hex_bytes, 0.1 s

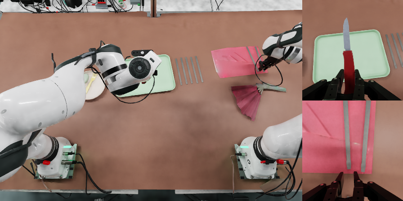R 684 979 585, 0 100 0, 98 0 19, 25. L -44 813 458, -1 89 45, 100 0 1, 27. Camera 1028, -1 93 36, 100 1 0

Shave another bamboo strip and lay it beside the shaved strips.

800800800800800800BA1800800800800800800FFF
